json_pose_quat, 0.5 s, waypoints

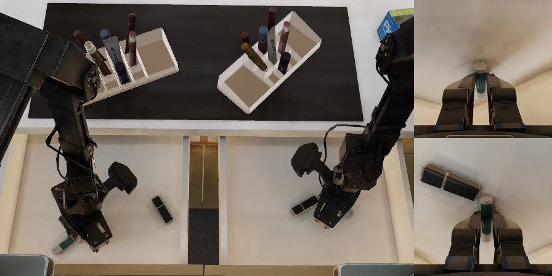R 245 -291 -141, 7 -5 -100, 84 -54 9, 13. L 165 251 -140, -23 26 -94, -76 -65 1, 13. Camera -13 -8 810, 39 -1 -92, 1 -100 2
{"right": {"position": [0.245, -0.291, -0.141], "rotation": [0.040, 0.877, 0.478, 0.018], "gripper": 0.013}, "left": {"position": [0.165, 0.251, -0.140], "rotation": [0.070, -0.894, 0.412, 0.162], "gripper": 0.013}}

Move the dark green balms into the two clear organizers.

{"right": {"position": [0.246, -0.291, -0.100], "rotation": [0.042, 0.880, 0.473, 0.022], "gripper": 0.005}, "left": {"position": [0.174, 0.241, -0.102], "rotation": [0.073, -0.894, 0.411, 0.162], "gripper": 0.006}}
